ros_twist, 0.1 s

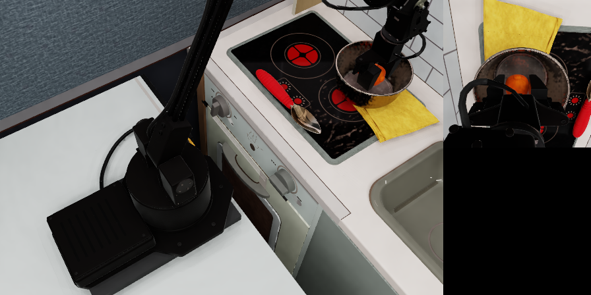R 366 7 40, 2 0 -100, -100 -7 -2, 30. Camera -103 -287 570, 30 48 -83, 84 -54 0

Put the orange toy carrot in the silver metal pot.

twist: {linear: {x: 0.000, y: 0.000, z: 0.000}, angular: {x: 0.00, y: 0.00, z: 0.00}}
gripper: {position: 0.044}
